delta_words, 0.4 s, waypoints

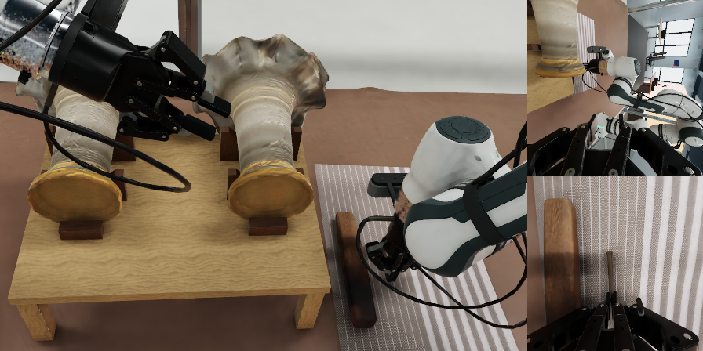R 302 795 508, 0 100 -1, 100 0 9, 5. L -21 401 448, 90 42 -8, 42 -91 3, 36. Camera 812, 7 74 67, 100 -9 0

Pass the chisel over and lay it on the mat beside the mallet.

R right 1 up 2 near 2 tipaway 0 open 18 L right 0 tipaway 0 close 1
